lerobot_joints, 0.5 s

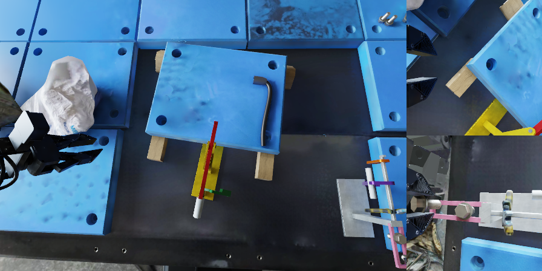R joints 4 -107 65 -116 -98 29 -8, -5 -502 168, -30 1 -96, 6 -100 -3, 26. L joints -7 99 -61 -115 49 1 -10, 261 362 189, 31 -39 -87, -79 -61 0, 33. Camera 161 19 764, 24 4 -97, 4 -100 -4
{"right_j1.pos": 4.4, "right_j2.pos": -106.8, "right_j3.pos": 65.2, "right_j4.pos": -115.7, "right_j5.pos": -97.9, "right_j6.pos": 29.0, "right_j7.pos": -7.6, "right_grip.pos": 25, "left_j1.pos": -7.2, "left_j2.pos": 99.1, "left_j3.pos": -61.4, "left_j4.pos": -115.5, "left_j5.pos": 49.0, "left_j6.pos": 1.1, "left_j7.pos": -10.0, "left_grip.pos": 32}

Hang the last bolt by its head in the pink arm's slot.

{"right_j1.pos": 4.2, "right_j2.pos": -104.9, "right_j3.pos": 63.3, "right_j4.pos": -112.4, "right_j5.pos": -100.6, "right_j6.pos": 32.1, "right_j7.pos": -8.6, "right_grip.pos": 0, "left_j1.pos": -7.2, "left_j2.pos": 99.1, "left_j3.pos": -61.4, "left_j4.pos": -115.5, "left_j5.pos": 49.0, "left_j6.pos": 1.1, "left_j7.pos": -10.0, "left_grip.pos": 33}
